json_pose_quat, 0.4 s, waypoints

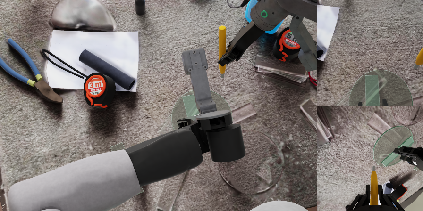R 417 -237 110, 5 46 -89, -52 77 37, 15. L 346 -130 27, 36 -10 -93, -26 -96 0, 41. Camera 126 80 1050, 27 -14 -95, -47 -88 0
{"right": {"position": [0.417, -0.237, 0.110], "rotation": [0.088, -0.254, 0.937, 0.221], "gripper": 0.015}, "left": {"position": [0.346, -0.130, 0.027], "rotation": [0.026, 0.973, -0.131, 0.191], "gripper": 0.041}}

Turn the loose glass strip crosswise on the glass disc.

{"right": {"position": [0.428, -0.239, 0.116], "rotation": [0.089, -0.267, 0.934, 0.221], "gripper": 0.000}, "left": {"position": [0.346, -0.131, 0.019], "rotation": [0.025, 0.972, -0.131, 0.192], "gripper": 0.042}}
